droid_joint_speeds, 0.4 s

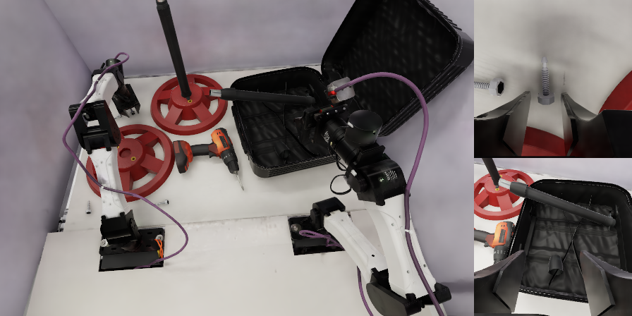R joints 13 30 55 -37 -4 0, 211 -242 330, 94 28 -21, 29 -96 -1, 67. L joints 6 146 128 -52 -6 -17, 539 375 16, 33 15 -93, 42 -91 0, 37. Camera -200 -33 870, 49 -2 -87, -7 -100 -2

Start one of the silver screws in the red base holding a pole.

[0.00, 0.00, 0.00, 0.00, 0.00, 0.00, 0.28, 0.00, -0.01, -0.01, 0.00, 0.00, -0.01, 1.00]
